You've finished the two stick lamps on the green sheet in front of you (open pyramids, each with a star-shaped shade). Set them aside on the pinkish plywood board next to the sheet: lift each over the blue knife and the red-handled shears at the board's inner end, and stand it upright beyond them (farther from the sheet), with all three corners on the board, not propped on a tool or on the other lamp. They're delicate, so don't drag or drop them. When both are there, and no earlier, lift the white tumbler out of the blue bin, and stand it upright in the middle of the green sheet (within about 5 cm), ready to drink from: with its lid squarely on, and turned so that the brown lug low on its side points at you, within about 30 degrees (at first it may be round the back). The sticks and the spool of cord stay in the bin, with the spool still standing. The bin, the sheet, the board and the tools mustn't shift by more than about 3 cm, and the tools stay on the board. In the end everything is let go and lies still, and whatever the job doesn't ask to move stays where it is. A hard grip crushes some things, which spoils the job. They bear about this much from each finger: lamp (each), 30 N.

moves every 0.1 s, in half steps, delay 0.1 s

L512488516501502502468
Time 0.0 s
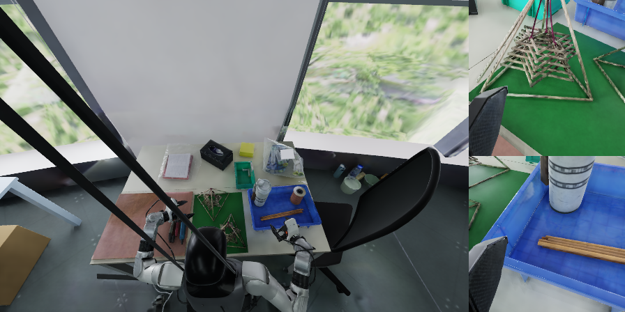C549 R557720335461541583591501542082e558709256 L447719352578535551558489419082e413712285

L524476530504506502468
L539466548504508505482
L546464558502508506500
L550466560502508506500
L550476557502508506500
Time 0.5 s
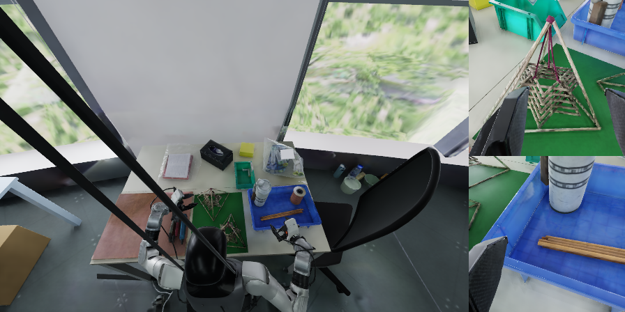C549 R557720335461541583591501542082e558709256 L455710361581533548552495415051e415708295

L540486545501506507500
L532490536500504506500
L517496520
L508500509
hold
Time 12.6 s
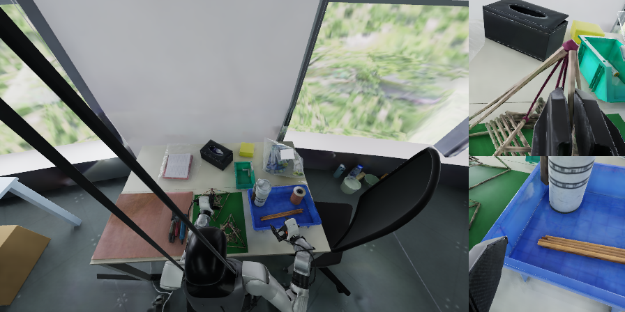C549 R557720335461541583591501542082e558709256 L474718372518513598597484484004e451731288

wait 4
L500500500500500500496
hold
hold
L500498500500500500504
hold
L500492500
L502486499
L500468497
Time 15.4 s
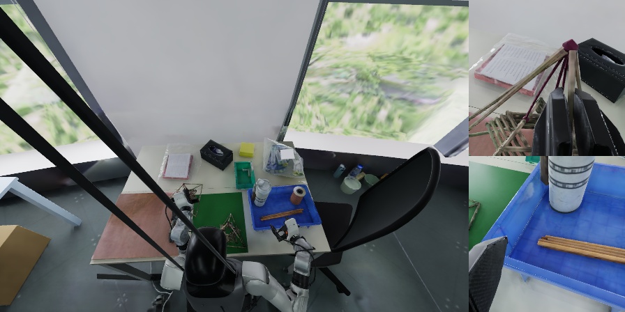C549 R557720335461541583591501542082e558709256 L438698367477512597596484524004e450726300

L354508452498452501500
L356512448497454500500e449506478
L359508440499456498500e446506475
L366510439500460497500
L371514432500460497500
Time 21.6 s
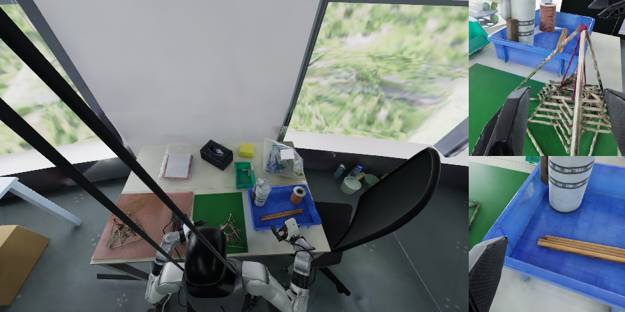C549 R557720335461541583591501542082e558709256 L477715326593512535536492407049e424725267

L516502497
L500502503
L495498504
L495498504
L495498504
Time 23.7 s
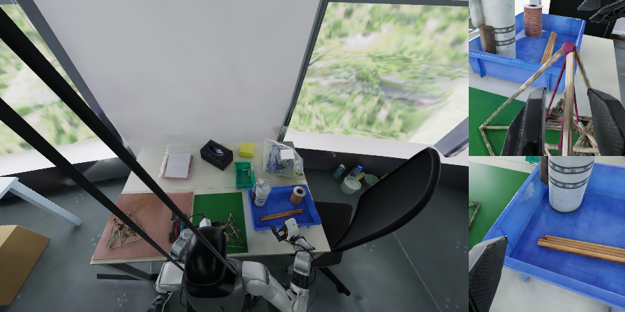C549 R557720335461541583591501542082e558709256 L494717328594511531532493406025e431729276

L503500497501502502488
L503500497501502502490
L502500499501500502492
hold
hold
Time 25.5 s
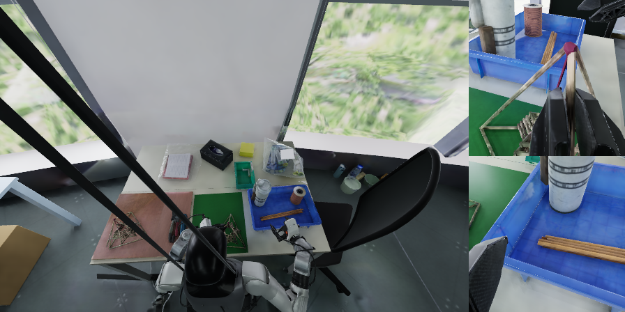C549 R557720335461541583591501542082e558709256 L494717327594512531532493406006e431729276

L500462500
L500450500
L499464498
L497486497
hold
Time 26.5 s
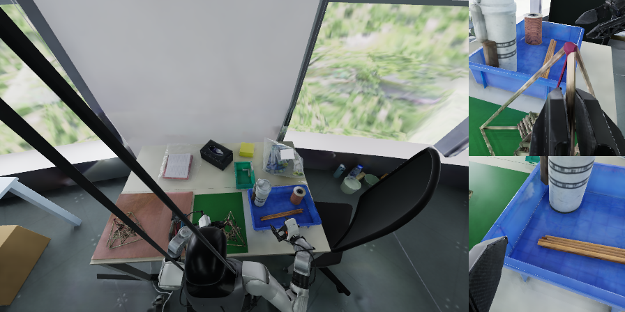C549 R557720335461541583591501542082e558709256 L494708328594512532533493406006e431728283

L419466550500470500500
L392478568498460501500
L383484573499456498500e457478490
L376492577499454498500e456480480
L374494578500454497500
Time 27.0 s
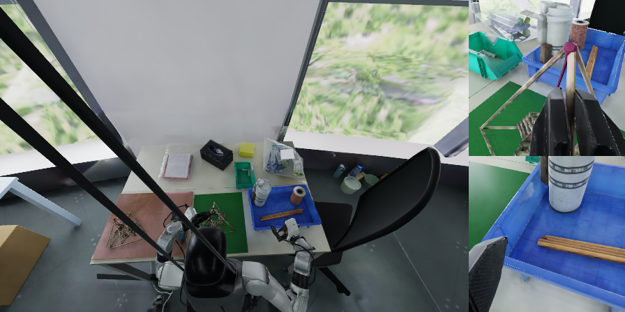C549 R557720335461541583591501542082e558709256 L474703340583513554555494417006e427725285

L371494574502452496500
L365498571502450499500
L359498560503448500500
L356498554501446502500
L351498543501444502500
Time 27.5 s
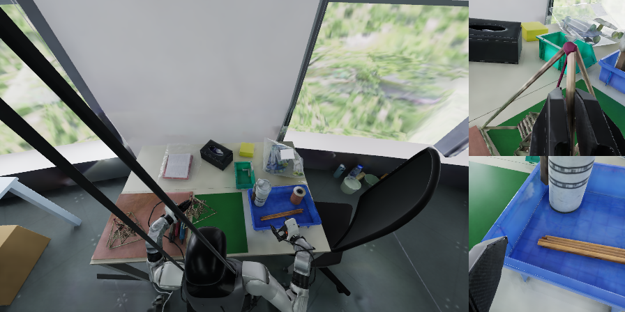C549 R557720335461541583591501542082e558709256 L447703354559511580580492441006e422723282

L349496534501442502500
L346494518501440502500
L345494508501440502500
L350494502501442504500
L354494498501444504500
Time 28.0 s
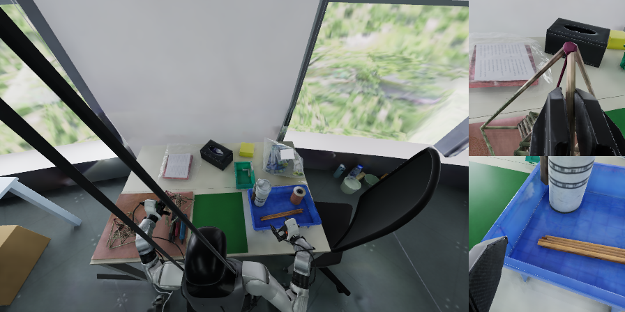C549 R557720335461541583591501542082e558709256 L416703360521512597598491480006e420721281

L368498496501450504500
L380500494503454503500
L410514494503466503500
L432526496501474504500
L460534497501486504500
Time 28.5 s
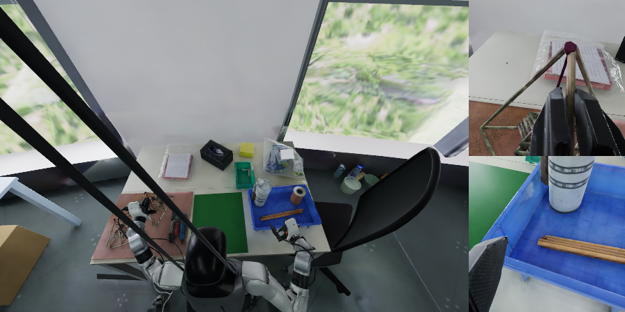C549 R557720335461541583591501542082e558709256 L392707359489513599599491512006e420721282

L480540499501492504500
L494530500
L497520500
L497506500
hold
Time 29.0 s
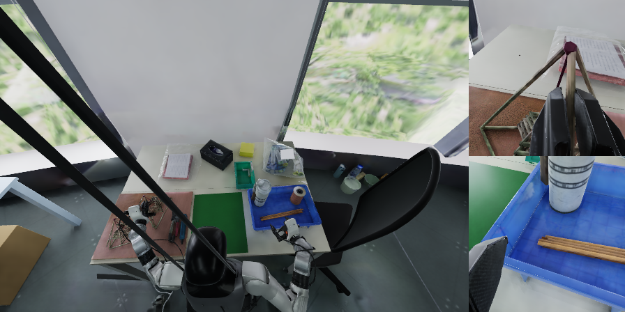C549 R557720335461541583591501542082e558709256 L388714359484512598598491517006e423724280

hold
hold
hold
hold
hold
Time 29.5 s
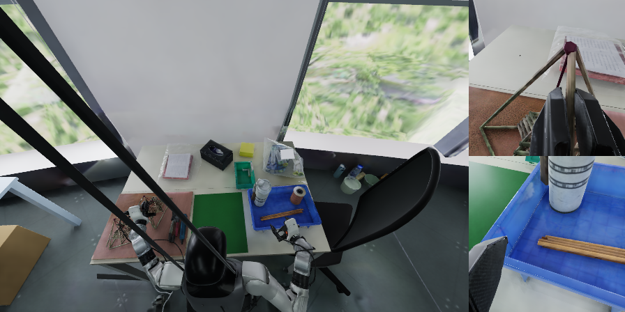C549 R557720335461541583591501542082e558709256 L388714359484512598598492517006e423724280

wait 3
L500498500500500500525
L500498500500500500525
L500498500500500500515
hold
hold
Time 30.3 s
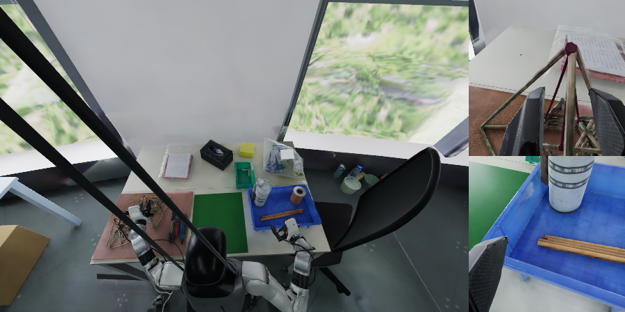C549 R557720335461541583591501542082e558710256 L388715359483512598598493517029e422723280

hold
hold
R493500522501502502500 L501478486500500500540
R484502546504502502500 L505458472500500500540
R474506576504504502500 L509440452500500500538
R469512591503506503500 L511434443500500497519
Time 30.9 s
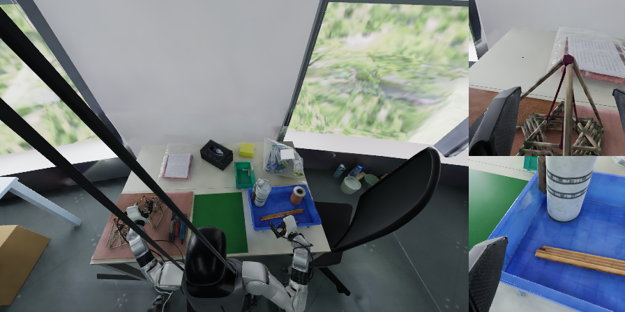C549 R555719340462538584591500542082e559711260 L388710356483512598598494518068e421723279

R467518596500506503500 L511444445500500497508
R469524589498506501500 L509458452
R476522569 L503480470
R481520554499502498500 L501494486
R488516529 L499502496
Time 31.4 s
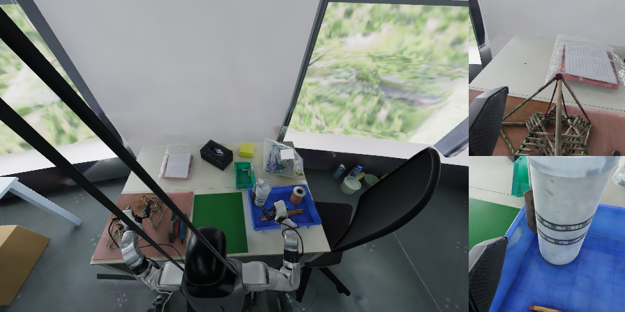C549 R548721360464535586592501538082e559714276 L390699347483512598598494518081e418721275

R493506514 L499504498
R497498505 L499504498
R495494504 L499504498
R495494504 L499504498
R495492504
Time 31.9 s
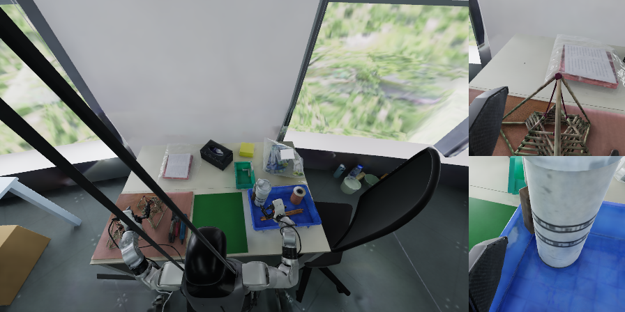C549 R548723362465536586593502537082e558715279 L390699346483512598598493518081e418721275

R495494504
R497496503
hold
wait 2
R494502521
R489506542
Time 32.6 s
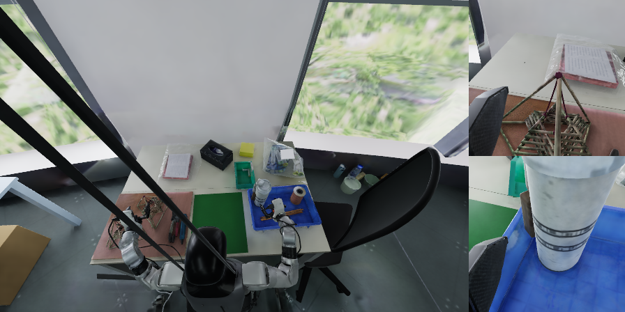C549 R547722363464535586592501538082e558715280 L390700346483512598598493518081e418721275

R487510552
R487516546
R487514540
R490512538
R491510532
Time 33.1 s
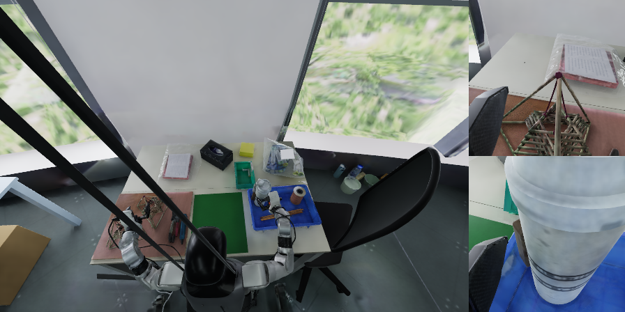C549 R543722373464534587592500538082e556714289 L390700346483512598598493518081e418721275

R493508528
R493506522
R496504520
R499502511
R500502506
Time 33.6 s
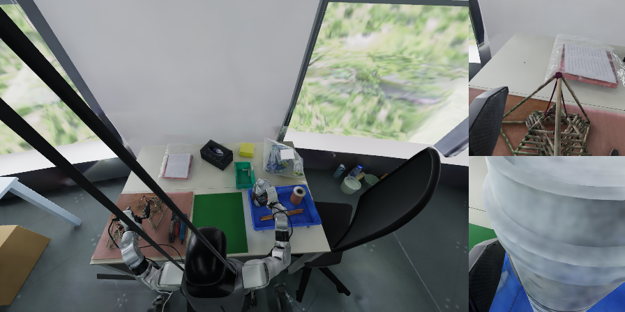C549 R542723379464535586593501538082e554714294 L390700346483512598598493518081e418721275

R498500501500500500460
R498498501501500502460
R498498501501500502460
R498498501501500502460
R498498501500500500460
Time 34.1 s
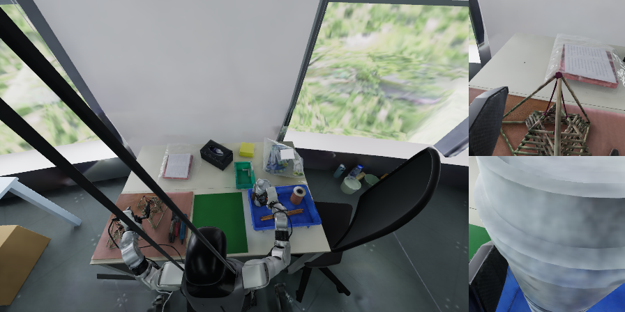C549 R542723379465536587593501538075e554713295 L390700346483512598598493518081e418721275

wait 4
R500472500
R500444500
R500402500
R497364503507498502490
R464382484505480503490
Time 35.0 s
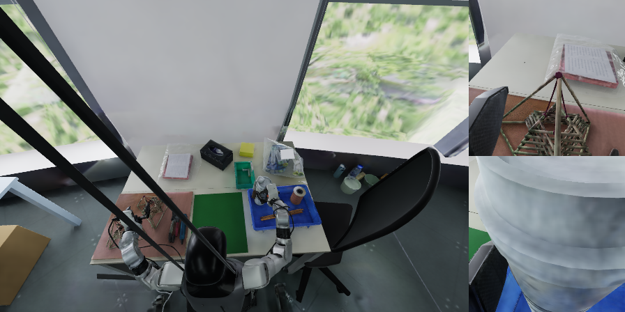C549 R542714379465538586593500537075e555709297 L390700346483512598598493518081e418721275

R430418463503460503490
R403456450500444503490
R397468449503440500490
R396480448504440502490
R398484448504440502490
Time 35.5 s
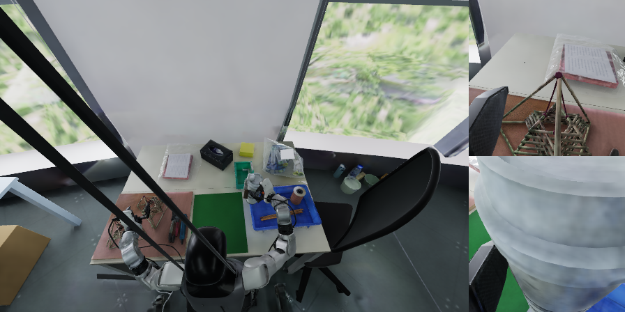C549 R526701371439537570576502565075e557702301 L390700346483512598598493518081e418721275

R400490447504440502490
R401498448503438503490
R406508447503438503490
R410514449503440503490
R417522451504442502490
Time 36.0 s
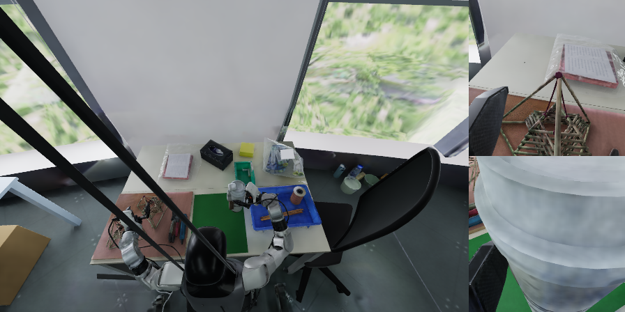C549 R503701359413536535538503592075e554701305 L390700346483512598598493518081e418721275

R418528452504442502490
R422532454503444500490
R426534456503446500490
R435536459503452500490
R440536462503454500490
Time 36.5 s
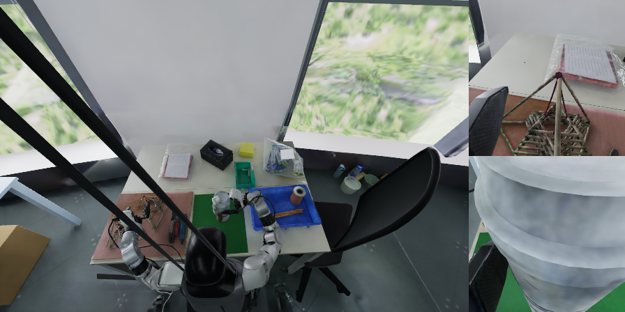C549 R485709348406535495495502600075e546705311 L390700346483512598598493518081e418721275

R455542470503464500490
R465548478501472502490
R482550489501486502490
R493550495501494502490e496508498
R500538500e503500497
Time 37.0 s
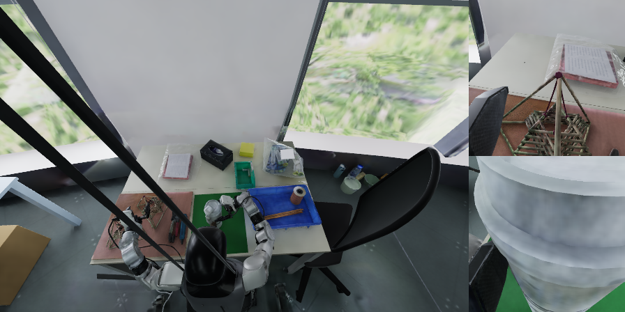C549 R477720343410535474473502596075e539708313 L390700346483512598598493518081e418721275

R497522500
R494504500500498506490
R497496500
R496496498
R496496498
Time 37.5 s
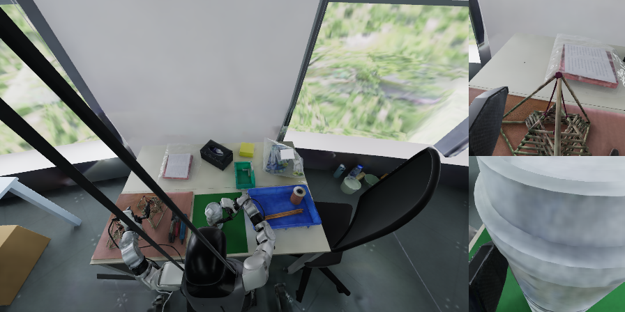C549 R477725343410536474472501596075e539708313 L390700346483512598598493518081e418721275

R496496498
R496496498
R497496500
R497496500
R497496500
R500496500
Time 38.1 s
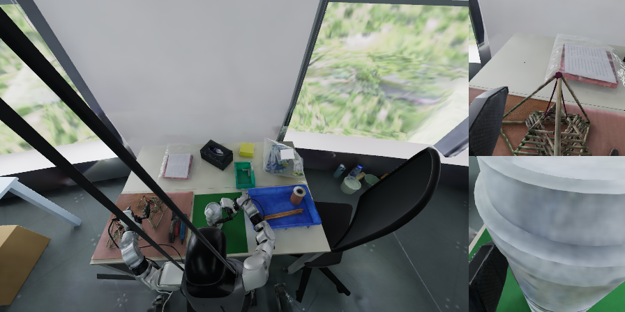C549 R477725342410535474473502596075e539709313 L390700346483512598598493518081e418721275

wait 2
R500500500
R501504502
R500504500501500502514
R500504500500500500508
R500504500500500500506
R503506500
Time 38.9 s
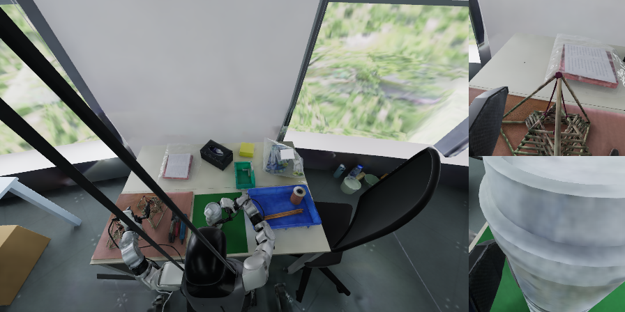C549 R476724342410534474472500596081e539709313 L390700346483512598598493518081e418721275

R501506502
R503506500
R518506508
R533506513
R557504516500508497500
R570500513502514499500
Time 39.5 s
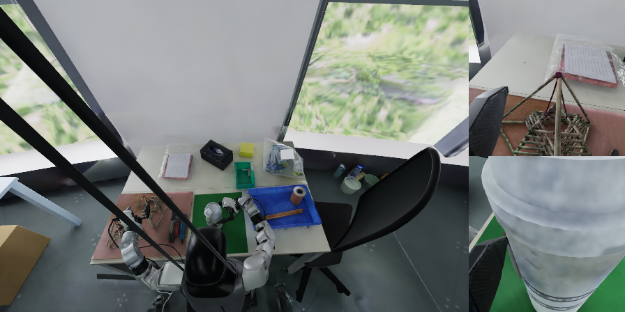C549 R480725344410534474473502596081e540708312 L390700346483512598598493518081e418721275

R565496507500516500500
R549492502500516503500e545484476
R528494502501510502500e531484486
R510500496
R496504495
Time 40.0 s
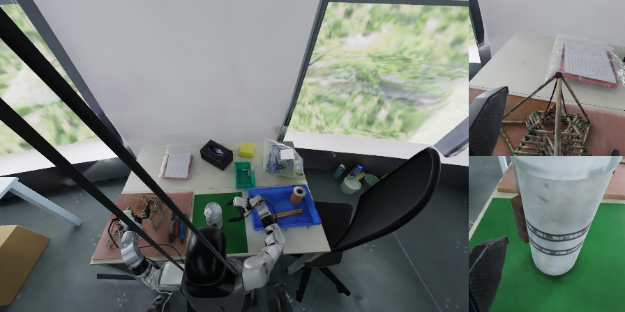C549 R491724345408535484483501599081e548706308 L390700346483512598598493518081e418721275

hold
hold
hold
hold
hold
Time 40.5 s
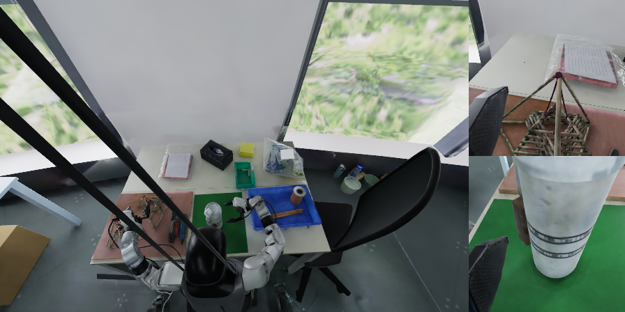C549 R491724345408534483482501598081e548706308 L390700346483512598598493518081e418721275

hold
hold
hold
hold
hold
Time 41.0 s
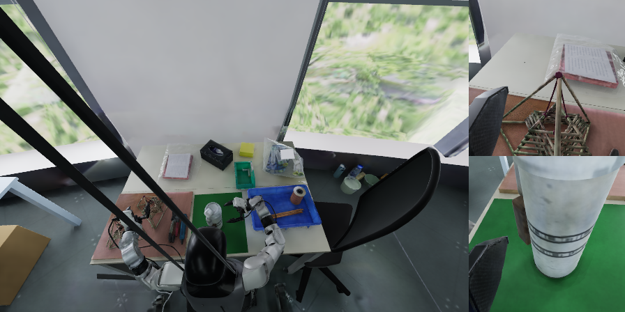C549 R491724345408534483483501598081e548706308 L390700346483512598598493518081e418721275

hold
hold
hold
hold
hold
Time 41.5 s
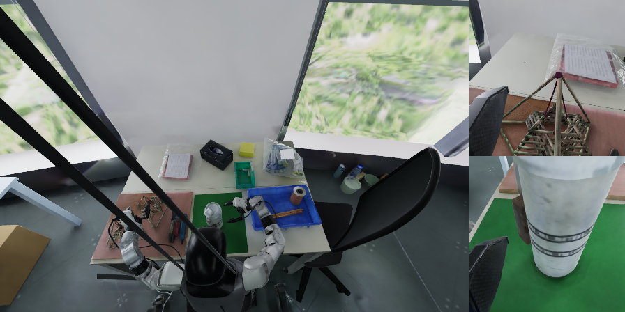C549 R491724345408535483483501598081e548706308 L390700346483512598598493518081e419721275

done
